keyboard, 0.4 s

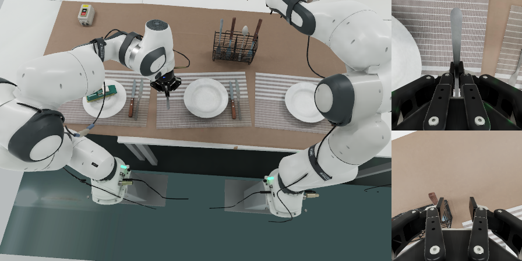R 350 761 816, 8 96 25, 91 3 -40, 42. L -120 913 512, -1 99 -16, -100 -2 -8, 8. Camera 1022, 0 94 35, 100 -1 0

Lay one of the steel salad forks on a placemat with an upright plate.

R> d5 f1 w3 q2 l1 x1 L> f16 x8
